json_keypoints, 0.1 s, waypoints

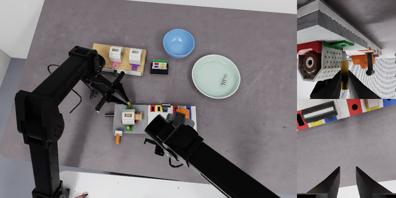R 188 -64 85, -1 0 -100, -19 -98 0, 22. L 345 103 75, -38 -78 -50, 90 -44 0, 10. Camera 144 5 763, 31 3 -95, 9 -100 0
{"right": {"points": [189.0, -64.0, 204.7, 192.1, -43.0, 84.7, 184.0, -84.0, 84.7]}, "left": {"points": [390.1, 196.5, 135.0, 357.8, 96.5, 75.3, 331.3, 109.4, 75.3]}}

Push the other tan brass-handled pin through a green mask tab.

{"right": {"points": [188.0, -64.0, 204.1, 192.1, -43.2, 84.1, 184.1, -84.4, 84.0]}, "left": {"points": [390.9, 198.4, 129.4, 354.2, 100.3, 69.9, 336.2, 109.2, 69.7]}}
